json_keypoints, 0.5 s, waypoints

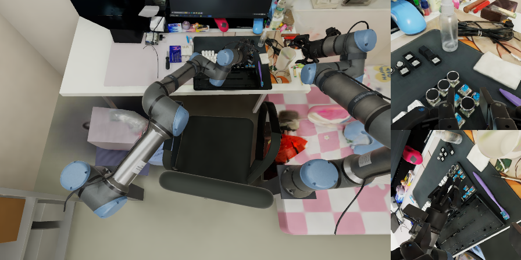R 562 -454 249, 48 45 -75, -51 -56 -66, 88. L 731 -317 46, 55 -60 -58, -74 -67 -1, 30. Camera -144 1 1058, 37 1 -93, 0 -100 -1
{"right": {"points": [504.1, -507.8, 339.2, 589.1, -423.9, 284.1, 534.5, -484.1, 213.5]}, "left": {"points": [664.7, -244.9, 115.3, 712.4, -334.0, 45.8, 749.5, -300.1, 46.1]}}

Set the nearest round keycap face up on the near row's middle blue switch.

{"right": {"points": [504.2, -507.9, 339.2, 589.1, -424.0, 283.9, 534.5, -484.2, 213.4]}, "left": {"points": [658.7, -238.5, 140.3, 686.9, -346.1, 71.6, 763.6, -275.9, 71.7]}}
